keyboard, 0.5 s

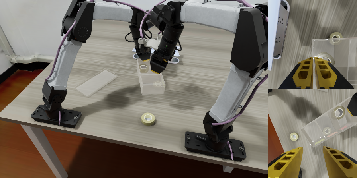R 92 424 606, -22 97 11, 41 -1 91, 49. L 56 502 789, 28 96 5, 10 2 -99, 2. Camera 608, -1 66 75, 100 1 0

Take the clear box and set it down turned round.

R> a20 f9 k1 q6 l1 x1 L> d3 r1 w14 e6 x2
